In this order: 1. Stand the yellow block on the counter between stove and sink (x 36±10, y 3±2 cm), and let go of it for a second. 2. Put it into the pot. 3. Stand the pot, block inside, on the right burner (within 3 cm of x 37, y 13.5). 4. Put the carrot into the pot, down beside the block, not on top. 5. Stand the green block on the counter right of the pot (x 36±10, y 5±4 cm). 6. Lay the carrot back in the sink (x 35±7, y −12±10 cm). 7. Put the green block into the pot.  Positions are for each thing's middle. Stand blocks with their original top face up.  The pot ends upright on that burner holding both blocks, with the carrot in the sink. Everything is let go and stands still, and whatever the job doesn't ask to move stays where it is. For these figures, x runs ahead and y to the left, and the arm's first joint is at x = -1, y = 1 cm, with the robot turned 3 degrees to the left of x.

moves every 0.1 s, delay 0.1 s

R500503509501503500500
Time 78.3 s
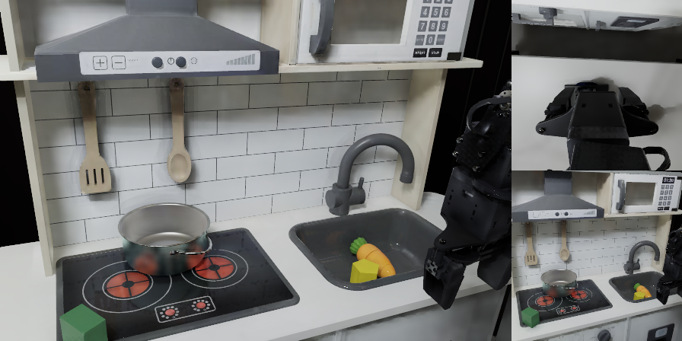C523 R549561330507599510412511454052

R499508518501505500500
R499513527500509501500
R499516533500512501500
R499516531500512501500
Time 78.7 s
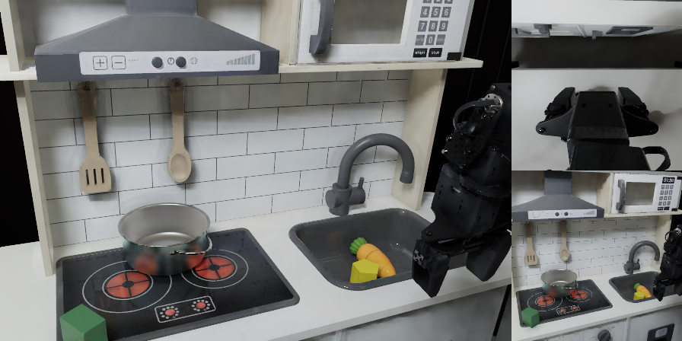C523 R549564339507599513408511463052

R499516531500511500500
R499517533500511501500
R498518535500511501500
R499512522500508500500
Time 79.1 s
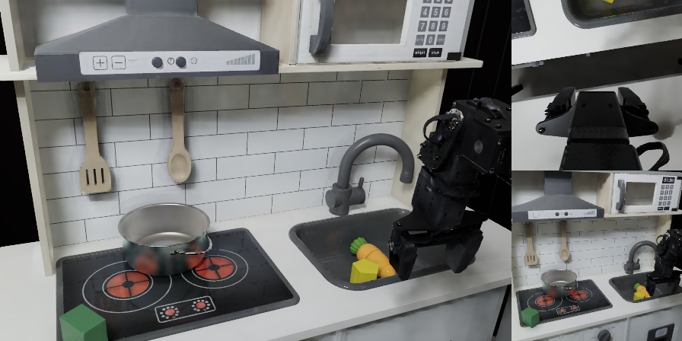C523 R549570351507599514403510478052

R499513522499507500500
R498515530501510501500
R498519534501512500500
R498514521499507500500
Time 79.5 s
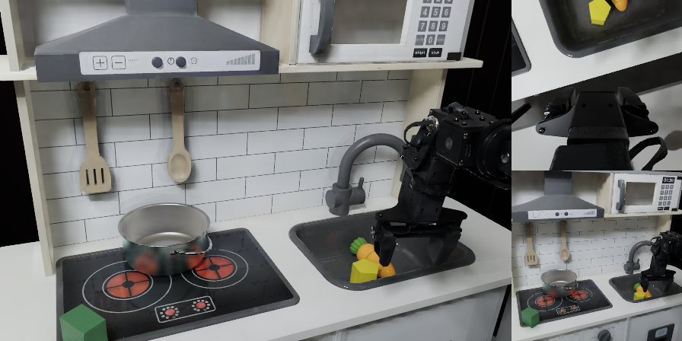C523 R548574362506599516401508491052

R498514521499506500500
R498516529501510500500
R499520534501512500500
R499515521500506499500
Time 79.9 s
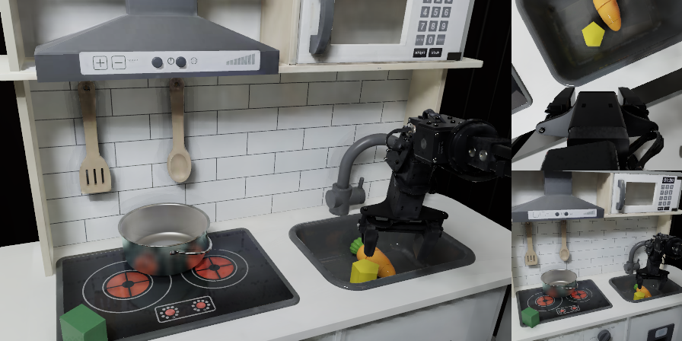C523 R547579372508598517400507504052

R499516521500506499500
R498517528502509500500
R498520529501510500500
R499517519499506499500
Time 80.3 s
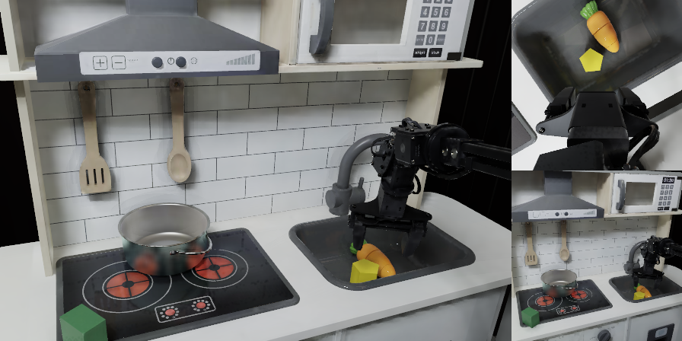C523 R547584382509598519401506516052

R499515515499505499500
R498513515501505499500
R499514514500504499500
R498512511500503500500
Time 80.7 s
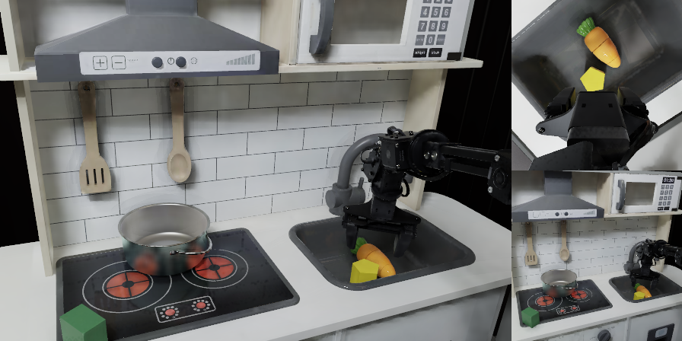C523 R547588388511598519403507522052

R498511509500503500500
R499508506
R499508505500501499500
R499509504
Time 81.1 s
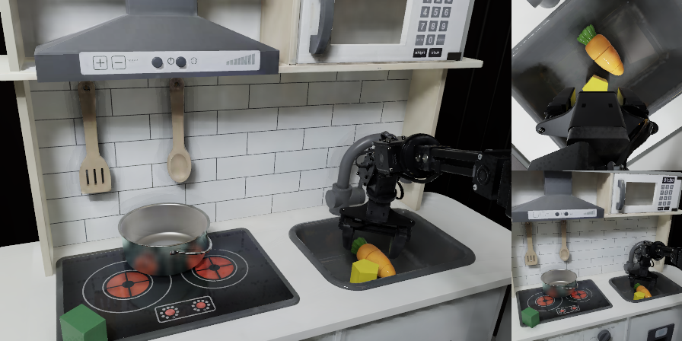C523 R547590391512597519403506525052

R498510504500502499500
R498510504
R498508503
R498505502
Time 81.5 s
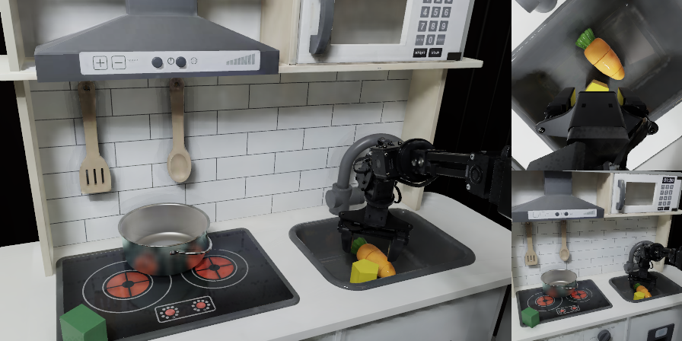C523 R547592392512597519404507527052

R498503501
R498502500
R498503500
R498503500
R499503500
R498504500
R497503500
R498503500
R498504500
R498503500
R498503500
R498504500
R498503500
R496510498499498500500
R492517496498496499500
R493522497498497499500
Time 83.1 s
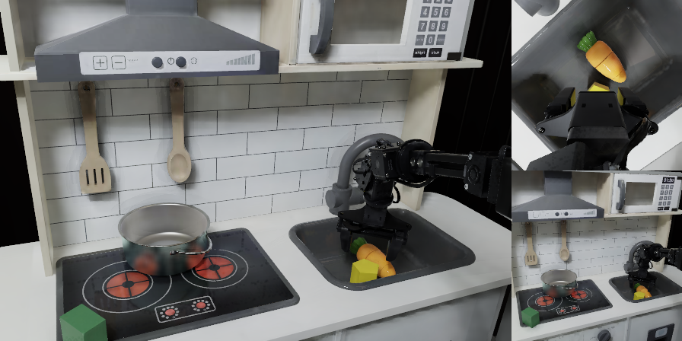C523 R547593393512597521404506527052

R495524497
R496520497
R497517496
R497511498
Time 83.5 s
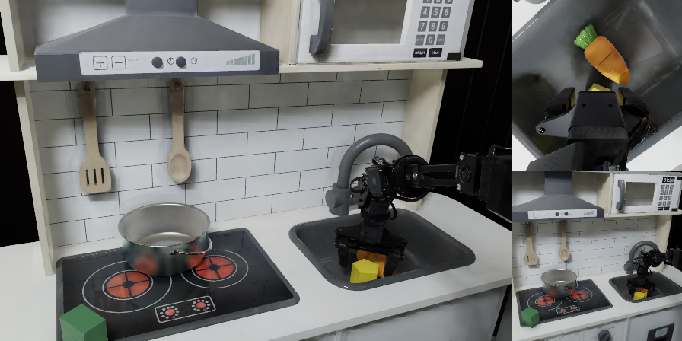C523 R546599392512597520404507526052

R497507498
R497505498499499499460
R497504498499499500460
R497504498499499500462
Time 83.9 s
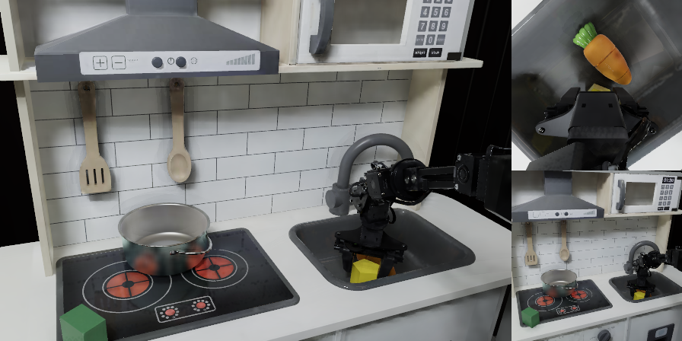C523 R547600392512597520404507526038

R497505498499499499463
R497505498499499499463
R496504498499499500463
R496494498
R496483498
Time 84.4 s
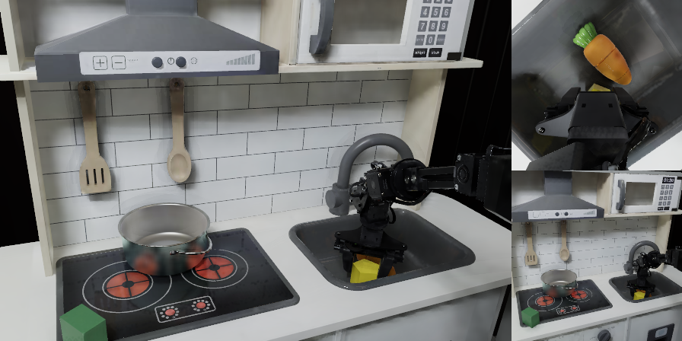C523 R547600392513597520404507526038

R490471497499498499490
R484460499501497500490
R471462498501494500490
R463467497501493500490
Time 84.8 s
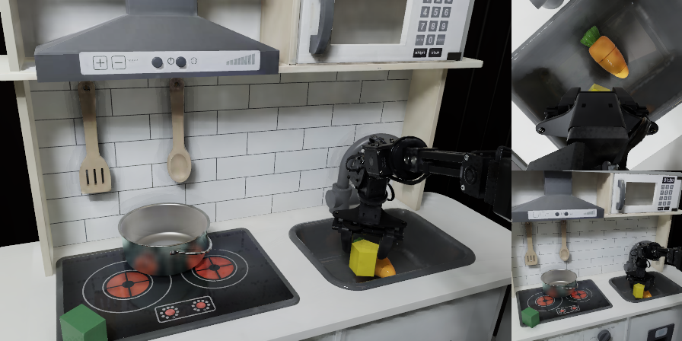C523 R543587392514597518403509524038

R457481496501491500490
R456491495501492500490
R462498494499493500490
R467503496499494500490
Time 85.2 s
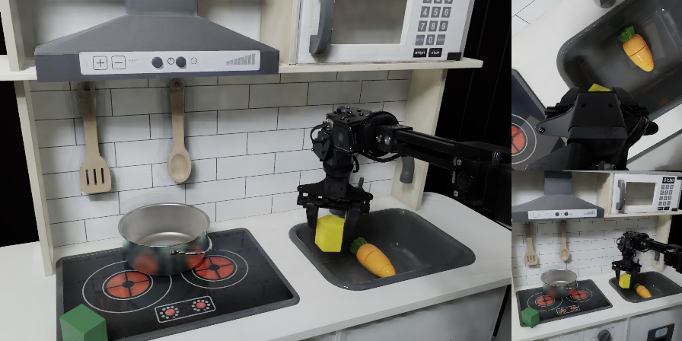C523 R528580391510597522401507514038

R473507496499496499490
R476508496499496499490
R482508497499497499490
R486508498499497499490
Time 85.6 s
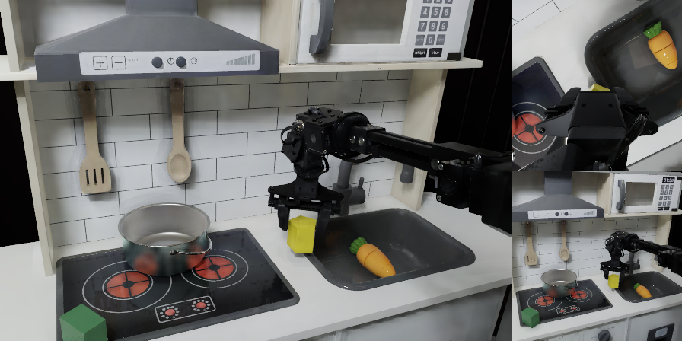C523 R520582390509597521401507509038

R488509498
R489509498
R490508498
R493507498500499499490
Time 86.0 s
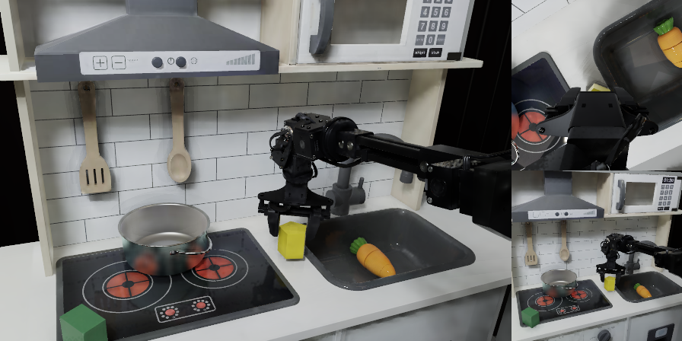C523 R517584389509598520401508508038

R494508498
R495510499
R496510498
R497509497
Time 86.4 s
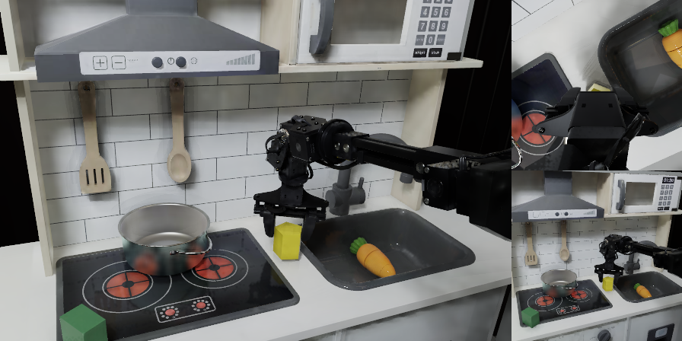C523 R516585390508597521401507508038

R497505498
R497504499499499499514
R497505498499499499513
R497505498499499499511
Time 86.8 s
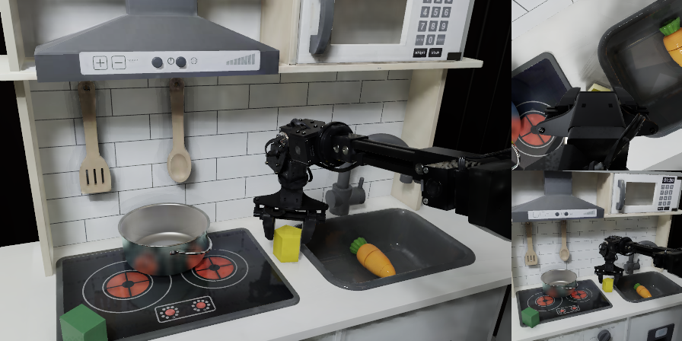C523 R516585390508597521401507508048

R497504498
R497504499
R497504498
R497504497
R497505498
R497504498
R498504498
R497504498
R497504498
R497504498
R497504499
R497504498
R498504498
R497503498
R497504498
R497504499
R497504498
R497504498
R497504498
R497504497
R497505498
R497504498
R497504498
R497504498499499499460
R497504498499499499460
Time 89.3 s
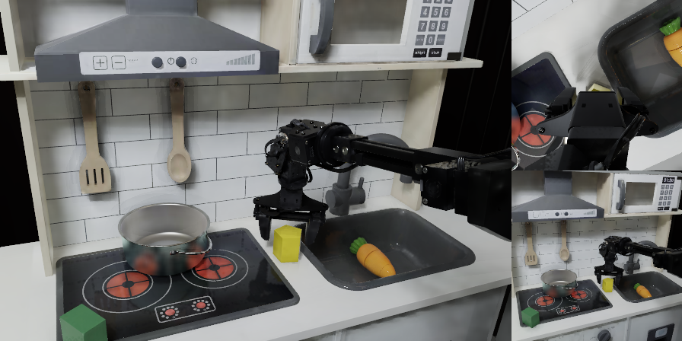C523 R516585390509597521401507508038

R497504498500499499463
R498505498499499499463
R497504498499499499463
R496493498
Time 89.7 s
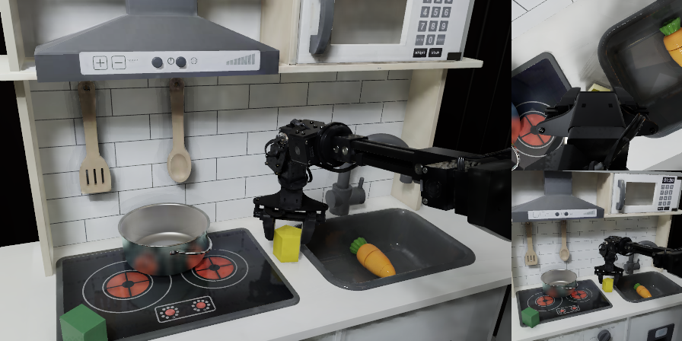C523 R516585390509597521401507508038

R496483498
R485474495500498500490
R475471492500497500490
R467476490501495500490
